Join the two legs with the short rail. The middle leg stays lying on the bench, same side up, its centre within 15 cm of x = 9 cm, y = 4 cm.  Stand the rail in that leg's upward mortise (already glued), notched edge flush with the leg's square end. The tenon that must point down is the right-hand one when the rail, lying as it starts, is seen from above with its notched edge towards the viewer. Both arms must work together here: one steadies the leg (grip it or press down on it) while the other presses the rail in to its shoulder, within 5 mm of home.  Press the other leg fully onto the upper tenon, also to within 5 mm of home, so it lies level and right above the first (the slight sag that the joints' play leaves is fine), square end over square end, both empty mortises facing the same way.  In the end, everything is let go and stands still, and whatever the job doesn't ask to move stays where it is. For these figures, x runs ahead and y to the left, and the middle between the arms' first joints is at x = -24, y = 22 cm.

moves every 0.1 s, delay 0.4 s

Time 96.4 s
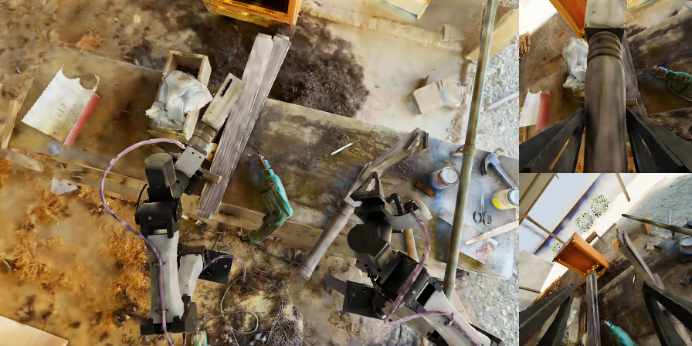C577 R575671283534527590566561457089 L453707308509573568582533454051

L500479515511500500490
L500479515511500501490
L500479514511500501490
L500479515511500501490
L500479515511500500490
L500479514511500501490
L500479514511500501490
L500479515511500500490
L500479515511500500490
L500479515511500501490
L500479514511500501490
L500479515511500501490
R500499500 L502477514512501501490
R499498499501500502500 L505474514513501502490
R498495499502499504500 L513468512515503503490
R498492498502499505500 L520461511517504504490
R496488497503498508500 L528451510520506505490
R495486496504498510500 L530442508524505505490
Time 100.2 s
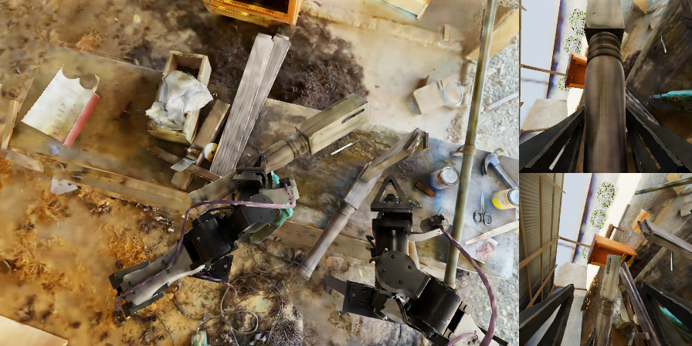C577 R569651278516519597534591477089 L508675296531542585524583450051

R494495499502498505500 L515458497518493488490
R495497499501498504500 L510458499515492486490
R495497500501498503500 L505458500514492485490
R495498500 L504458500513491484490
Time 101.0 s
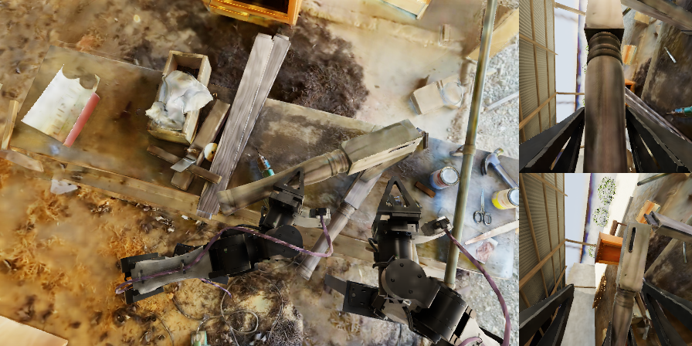C577 R567646277513516598524595481089 L526669287543524587505596471051

R496499500 L498467501507492483490
R496499499 L499467500506492483490
R496499499 L498467500506492482490
R497499499 L496467502505492481490
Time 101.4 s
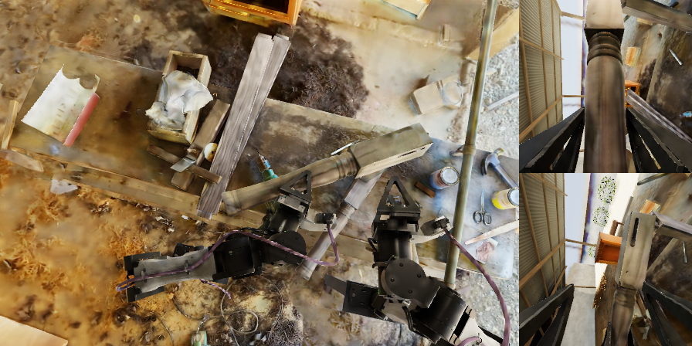C577 R567646277512516598524595481089 L529667285545519587503597476051

R497499500 L495468502504492481490
R497499500 L493469503503492481490
R497499500 L493469503503492481490
R497499500 L492469503503492480490
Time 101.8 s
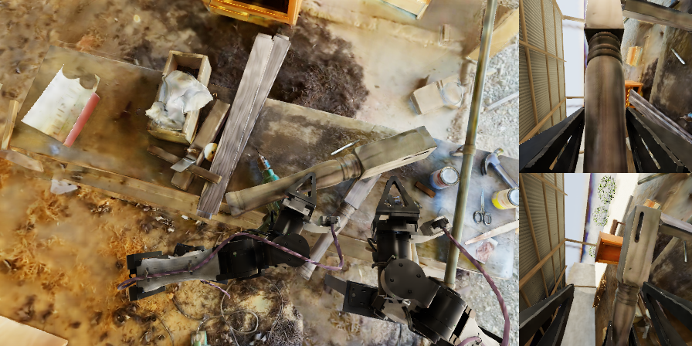C577 R567647277512516598524595481089 L531666284546518587501598480051

R497499500 L492469503503492480490
R497499500 L492469503503492480490
R498499500 L492470503503492480490
L492470503503492480490
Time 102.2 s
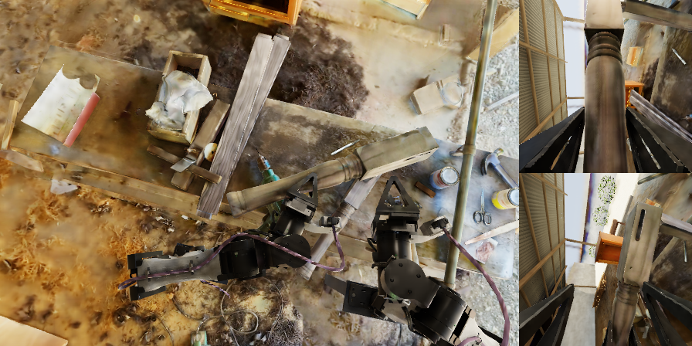C577 R567647277512516598524595481089 L532666284546517587501598480051

L491470503502492480490
L491470503502492480490
L491470503502492480490
L491470503502492480490
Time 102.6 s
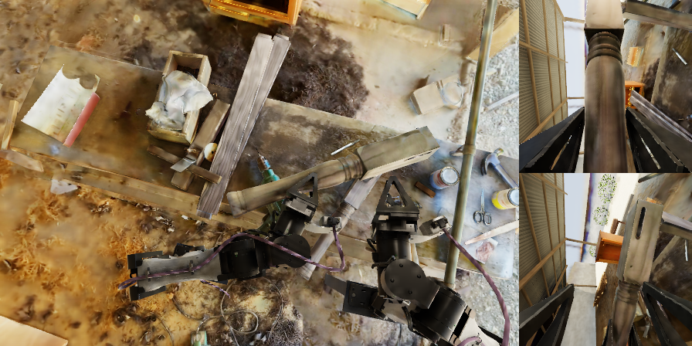C577 R566646277511516598524595482089 L532666284546517587501598481051

L491469503502492480490
L491469503502492480490
L491470503502492481490
L492471503502492481490
L492471503502493481490
L492471503502493481490
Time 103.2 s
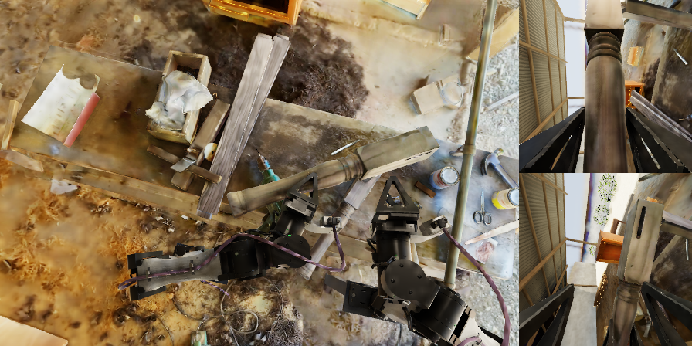C577 R566646277511516598523596482089 L532666284546516587501598481051

L493471503502493481490
L493472503502493481490
L492472503502493481490
L492472503502493482490
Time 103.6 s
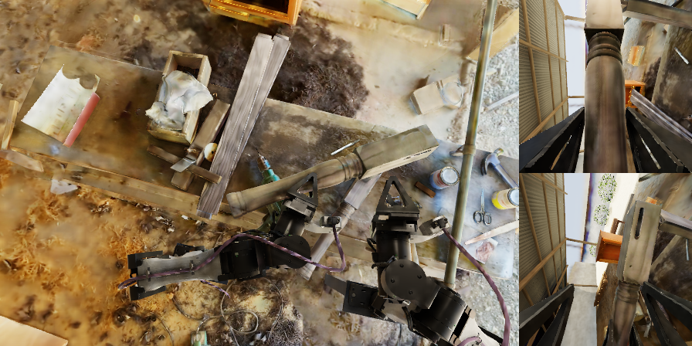C577 R566646277511516598523596482089 L532665284545516588501598482051

L493473503502494482490
L493473503502494482490
L493473502502494482490
L493474502501494482490
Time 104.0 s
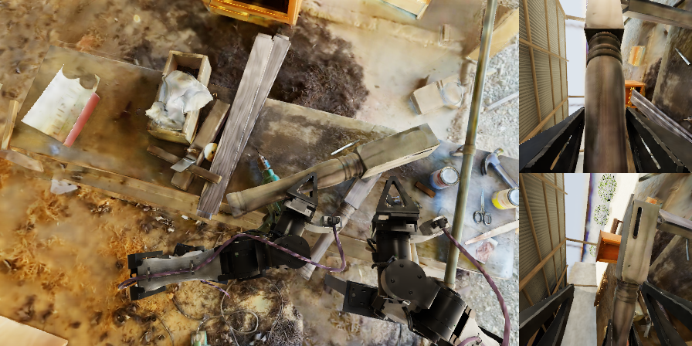C577 R566646277511516598523596482089 L532665284545515588502598482051

L493474502501494483490
L493474502501494483490
L492474502502494483490
L493474502502494483490
L492474502502494483490
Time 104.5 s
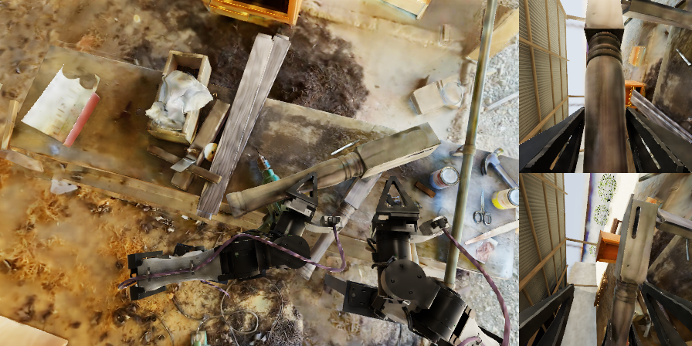C577 R566646277511516598523596482089 L532665284545515588503598482051

L492474503502494483490
L493474502501494483490
L493474502501494483490
L493474503502494483490
L492474503502494483490
L493474502502494483490
L493474502502494483490
L493474502502494483490
L492474503502494483490
L492474502502494483490
L493475503501494484490
L493477502501495484490
L494477502501495485490
L494478502501495485490
L494478502501495485490
L494478502501495485490
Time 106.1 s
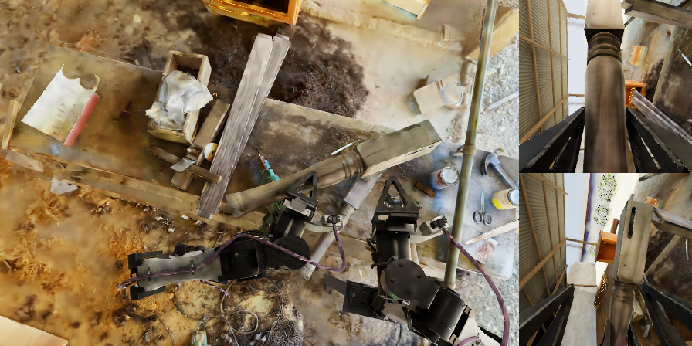C577 R566646277511516598524595482089 L532664284544514589505598482051

L494478502501496485490
L495478502501496486490
L495478502501496486490
L495478502501496486490
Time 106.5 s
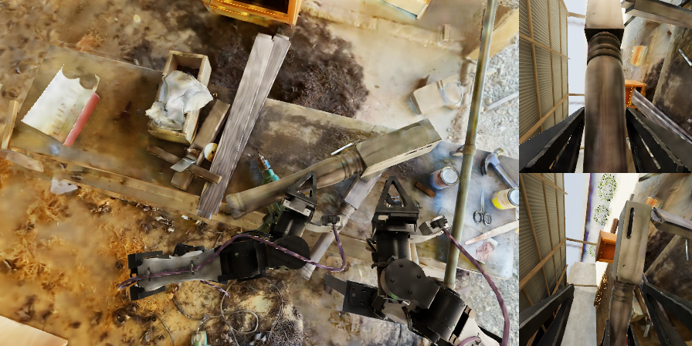C577 R566646277511516598524595482089 L531664284544514589506598482051

L495478502501496486490
L495478502501496486490
L495478501501496486490
L496479501502497488490
L497482500501498490490
L498485500501499492490
L499488499501500494490
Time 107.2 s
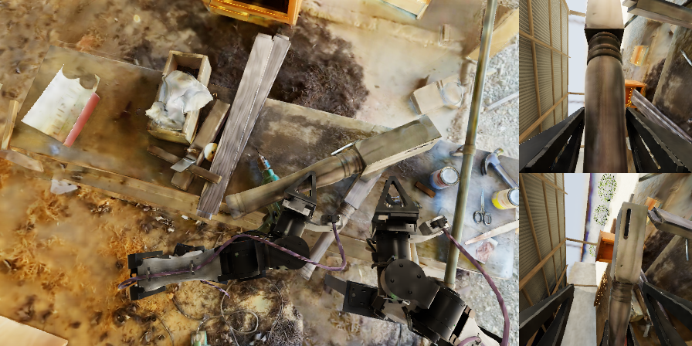C577 R566646277511516598524595482089 L531663285543513589509598482051

L499489499501500495490
L500489499501501495490
L500489499501501495490
L500489499501501495490
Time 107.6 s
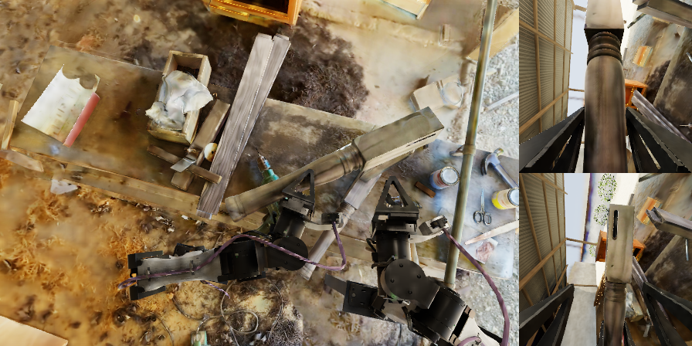C577 R566646277511516598524595482089 L530661285541510591514598483051

R502504506 L500490499501501495490
R504508512500501501500 L500490499501501495490
R506514524500502503500 L500490499501501496490
R509516534500503505500 L500490499501501496490
R506512529501502505500 L500491499501501496490
R503508530502500505500 L500491499501501496490
